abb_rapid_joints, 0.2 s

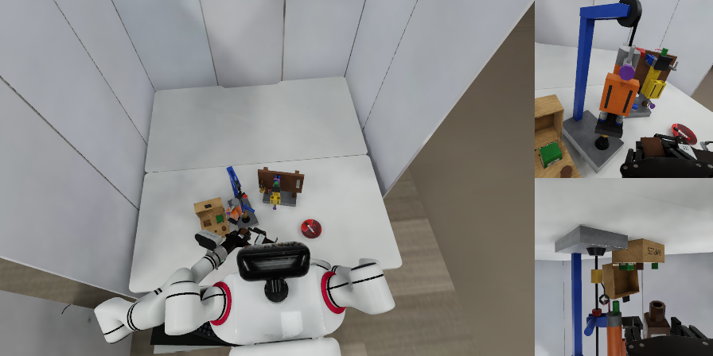R joints 12 116 -157 -54 -156 48 0, 293 87 149, 53 85 -1, -85 53 -1, 50. L joints 3 -76 147 120 33 -16 -87, 297 103 176, 65 -57 -51, -52 -82 26, 30. Camera -112 20 1326, 49 -3 -87, -10 -100 -2
T_ROB_R: MoveAbsJ [12.0,115.7,-157.0,-54.0,-156.3,47.7,-0.4], vmax, fine, tool0;
T_ROB_R: g_MoveTo 50.0;
T_ROB_L: MoveAbsJ [3.1,-75.5,147.4,119.9,33.2,-16.2,-86.8], vmax, fine, tool0;
T_ROB_L: g_MoveTo 29.8;

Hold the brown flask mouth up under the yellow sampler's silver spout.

T_ROB_R: MoveAbsJ [12.5,116.5,-156.9,-52.6,-156.2,48.6,0.3], vmax, fine, tool0;
T_ROB_R: g_MoveTo 18.8;
T_ROB_L: g_MoveTo 19.4;
